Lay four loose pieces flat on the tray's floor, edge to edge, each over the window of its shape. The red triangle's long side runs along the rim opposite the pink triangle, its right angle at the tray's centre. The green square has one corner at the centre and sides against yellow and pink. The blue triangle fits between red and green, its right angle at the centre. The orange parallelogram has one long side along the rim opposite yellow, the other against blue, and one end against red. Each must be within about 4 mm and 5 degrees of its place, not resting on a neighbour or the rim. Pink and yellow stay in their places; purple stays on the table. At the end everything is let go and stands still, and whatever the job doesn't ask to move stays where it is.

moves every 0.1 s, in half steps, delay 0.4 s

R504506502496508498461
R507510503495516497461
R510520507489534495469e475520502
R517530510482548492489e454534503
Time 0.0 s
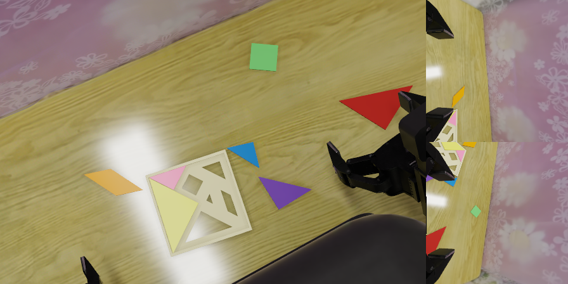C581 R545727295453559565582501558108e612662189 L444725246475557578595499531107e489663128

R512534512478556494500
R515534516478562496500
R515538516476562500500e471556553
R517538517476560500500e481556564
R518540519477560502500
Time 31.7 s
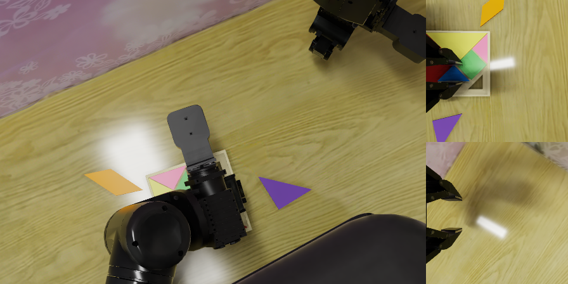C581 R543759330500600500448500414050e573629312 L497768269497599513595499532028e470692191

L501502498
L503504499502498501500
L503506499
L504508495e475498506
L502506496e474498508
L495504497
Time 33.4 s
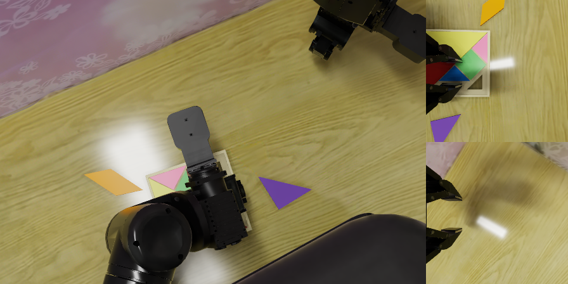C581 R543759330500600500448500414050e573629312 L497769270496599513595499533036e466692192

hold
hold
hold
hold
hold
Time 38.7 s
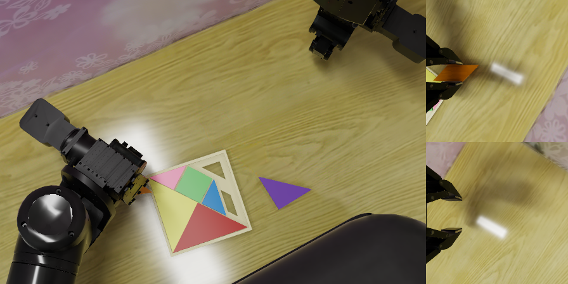C581 R543759330500600500448500414050e573629312 L466765274499600500561501579028e447686196

L609504484500546500500e522498543
L580512489500534500500e515494540
L559516492501526503500
L529516496501514503500
L514510498
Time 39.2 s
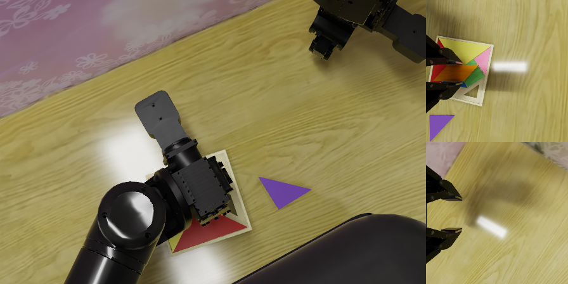C581 R543759330500600500448500414050e573629312 L496765270501600500589500546028e454688201

L497506501e490494511
Le490494511
hold
hold
hold
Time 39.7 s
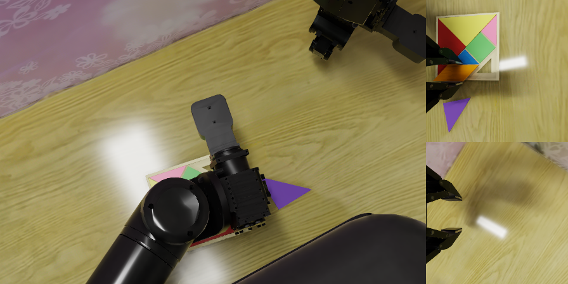C581 R543759330500600500448500414050e573629312 L507768268500600500595500533028e457687206

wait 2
L500502500498500504500
L500504500497500507500
L502506501499500506500
L499508502
L498506499e490494513
Le490494513
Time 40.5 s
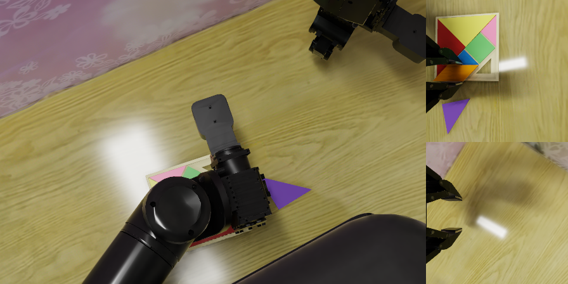C581 R543759330500600500448500414050e573629312 L506768268498600500595502532028e456687208

L496500503
hold
hold
hold
hold
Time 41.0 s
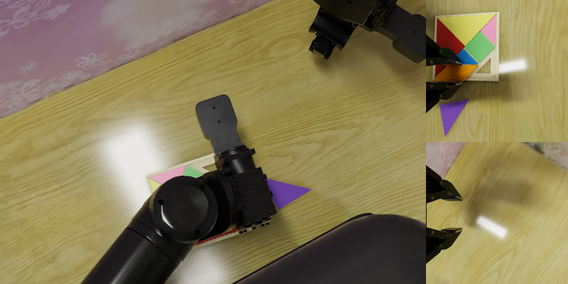C581 R543759330500600500448500414050e573629312 L506769268496600499595504532028e456686210

L500500500500500500514
L500502500500500500507
L494502499
L490500498
L485500495e476492504
L485500495e473490505
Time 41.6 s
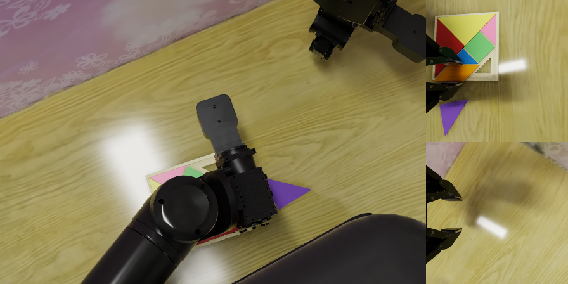C581 R543759330500600500448500414050e573629312 L506769268496600500595504532034e455686210

L486500498
L496498498
hold
L502498501
L502496501
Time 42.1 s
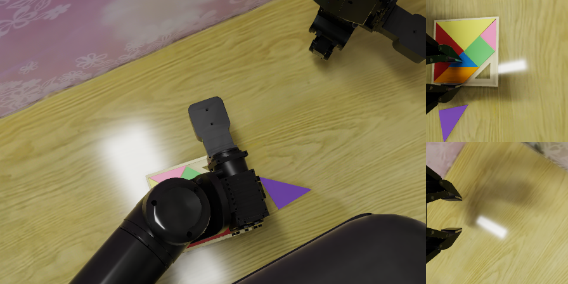C581 R543759330500600500448500414050e573629312 L504770267496600499595504532036e452685210

L502486501
L502480501
L499486502e485492508
L500496500e487492509
hold
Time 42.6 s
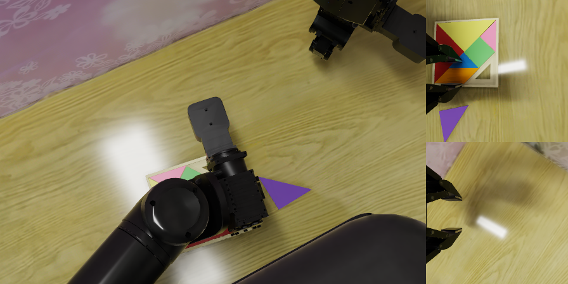C581 R543759330500600500448500414050e573629312 L504769267496600499595504532036e452685210

hold
hold
hold
hold
hold
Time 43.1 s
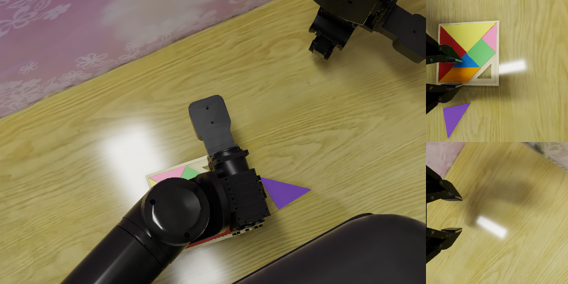C581 R543759330500600500448500414050e573629312 L504767267496600500595504532036e450684211

L497486492
L494474484
L490458473
L487448465
L491458472e463488485
L496472480e470486497
L496486494
L498496499
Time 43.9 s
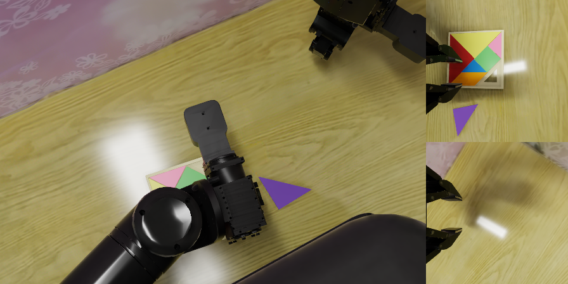C581 R543759330500600500448500414050e573629312 L502760264496600499595504532036e446683208

hold
hold
hold
hold
hold
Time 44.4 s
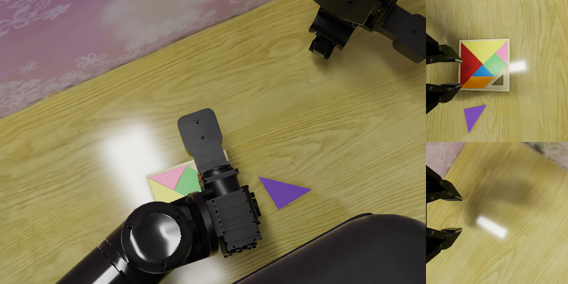C581 R543759330500600500448500414050e573629312 L501755260497600500595503532036e441681206

hold
hold
hold
hold
hold
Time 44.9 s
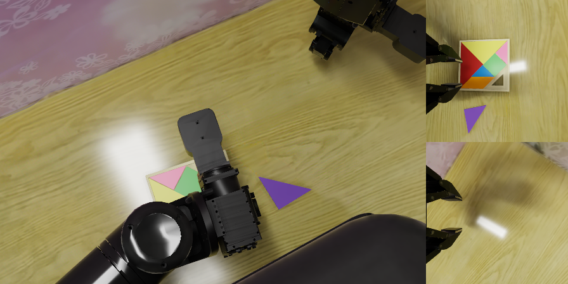C581 R543759330500600500448500414050e573629312 L501755260496600500595503532036e441681206

hold
hold
hold
hold
hold
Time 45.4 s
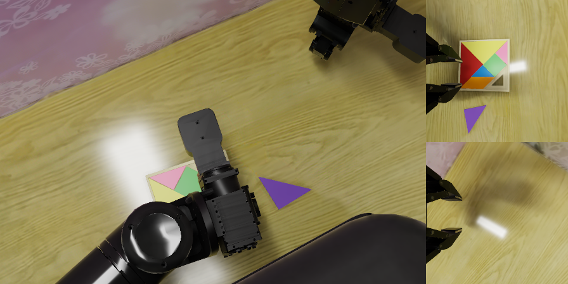C581 R543759330500600500448500414050e573629312 L501756260496600500595504532036e441681206

done
